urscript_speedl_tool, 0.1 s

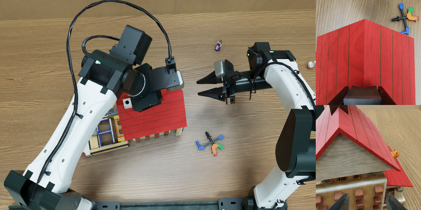R 128 703 305, -96 28 -4, -4 1 100, 34. L 2 645 260, 46 88 12, 24 0 -97, 24. Camera 906, 0 94 34, 100 0 0

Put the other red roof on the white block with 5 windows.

speedl(in_tool([0.000, 0.000, 0.000, 0.00, 0.00, 0.00]), a=5) # right
rq_move(162) # right
speedl(in_tool([-0.006, -0.001, 0.003, 0.01, -0.03, -0.01]), a=5) # left
rq_move(255) # left
